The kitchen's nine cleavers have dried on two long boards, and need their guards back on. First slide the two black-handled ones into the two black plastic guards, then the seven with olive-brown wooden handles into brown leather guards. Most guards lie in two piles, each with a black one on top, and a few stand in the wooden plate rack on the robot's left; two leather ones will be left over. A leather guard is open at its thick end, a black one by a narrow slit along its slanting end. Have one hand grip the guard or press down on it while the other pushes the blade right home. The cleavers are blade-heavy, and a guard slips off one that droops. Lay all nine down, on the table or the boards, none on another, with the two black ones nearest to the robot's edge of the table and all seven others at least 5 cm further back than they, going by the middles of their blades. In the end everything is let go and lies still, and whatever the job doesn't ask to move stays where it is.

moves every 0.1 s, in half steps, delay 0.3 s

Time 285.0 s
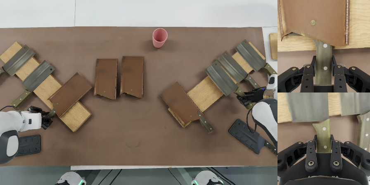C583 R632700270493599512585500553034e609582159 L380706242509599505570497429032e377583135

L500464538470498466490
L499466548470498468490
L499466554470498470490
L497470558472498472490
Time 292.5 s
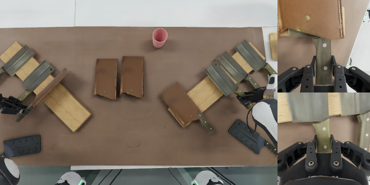C583 R632700270493599512585500553034e609582159 L362692249564570469550431448032e391599190

L540528460536502534490
L540530464536502530490
L540532468534502528490
L538532474534504526490
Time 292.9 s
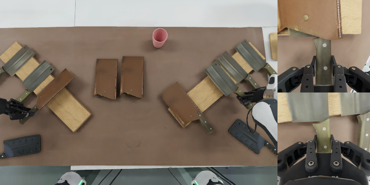C583 R632700270493599512585500553034e609582159 L364696246547586481562453438032e390587168

L536528480532504526490
L530526486530506526490
L524516490522506518490
L522514494520506516490
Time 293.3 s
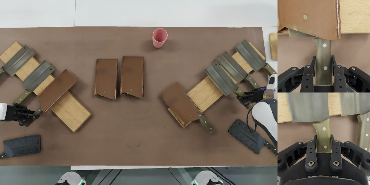C583 R632700270493599512585500553034e609582159 L367701243534594495568472433032e380583147

L518514496520506518490
L514514498520504520490
L516514498520504520490
L518516498522504520490
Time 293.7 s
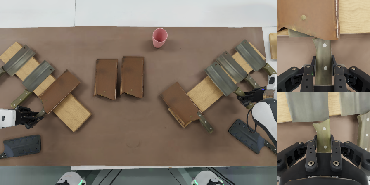C583 R632700270493599512585500553034e609582159 L369704242527596503569483430032e377583138

L518514498520504520490
L518508498516504514490
L518504498512504510490
L516500498508504506531
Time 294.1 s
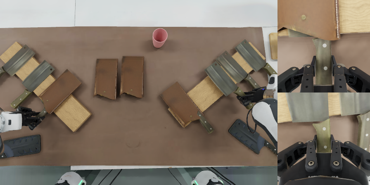C583 R632700270493599512585500553034e609582159 L369707242519598509570493429032e377583135

L516500498508504506531
L516500498508504506531
L516498498508504506524
L512496502508504506512
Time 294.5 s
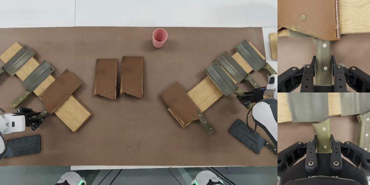C583 R632700270493599512585500553034e609582159 L369707242517598511570496429039e377583134

L510496502508504506500
L510496502508504506500
L510496502508504506500
L510496502508504504500
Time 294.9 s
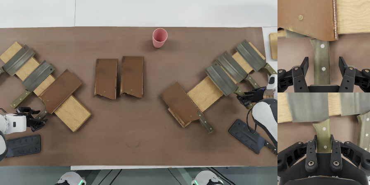C583 R632700270493599512585500553034e609582159 L370708242516598511570496429063e377583133

L510494502508502504500
L510494500506502502500
L508496502
L506496502
L504498502
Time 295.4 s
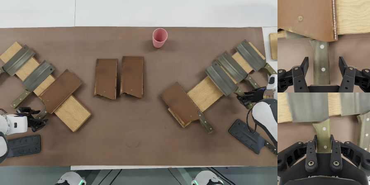C583 R632700270493599512585500553034e609582159 L370707242515598512570498428063e377583133

L504498502
L504498502
L504498502
L504498502
L504498500
